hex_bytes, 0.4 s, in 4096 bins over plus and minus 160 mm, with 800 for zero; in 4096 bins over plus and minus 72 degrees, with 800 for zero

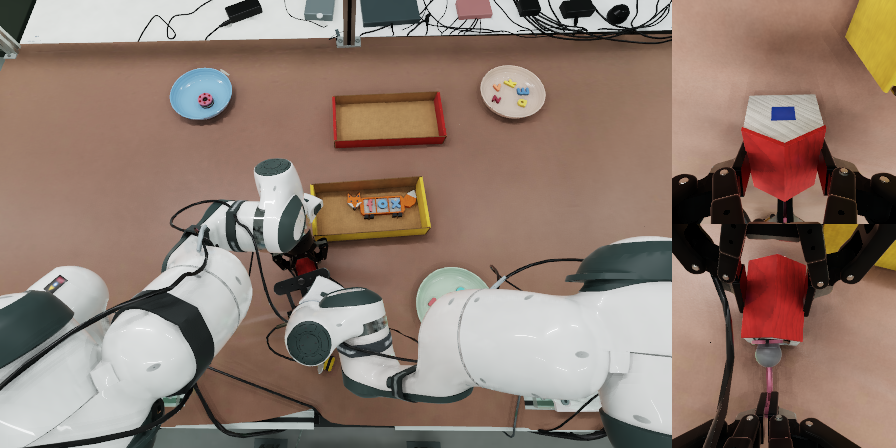R -73 906 100, -7 95 29, 95 -2 30, 6. L -97 904 189, 10 93 -35, 97 -1 25, 52. Camera 938, -2 94 33, 100 2 0

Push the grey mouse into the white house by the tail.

7FF81181280180284BFFF800800800800800800DD8
